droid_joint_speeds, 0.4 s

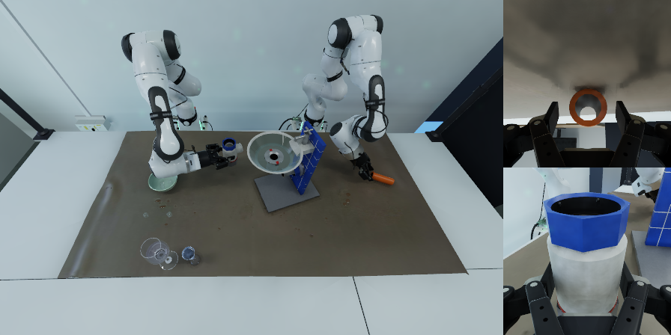R joints -6 18 12 -121 66 89 -141, 422 -109 142, -45 87 -20, 89 46 0, 66. L joints -35 1 42 -147 92 142 42, 473 610 27, 30 70 -65, -92 39 -1, 69. Camera 1044 -33 878, -59 3 -81, 2 100 2

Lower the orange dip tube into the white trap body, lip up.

[0.00, 0.00, 0.00, 0.00, 0.00, 0.00, 0.00, 0.70, 0.01, 0.01, -0.01, 0.01, 0.00, 0.01, 0.00, 0.22]
